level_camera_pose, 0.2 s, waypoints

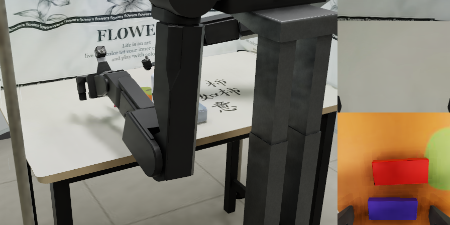R 10 583 1471, -11 99 -3, -26 0 97, 69. L -215 524 1368, -46 35 81, 87 2 49, 99. Camera 601, 0 41 91, 100 0 0
R502646618489599497474500597069 L446631592454535581587502549099

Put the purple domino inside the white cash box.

R502647618490599497475500597071
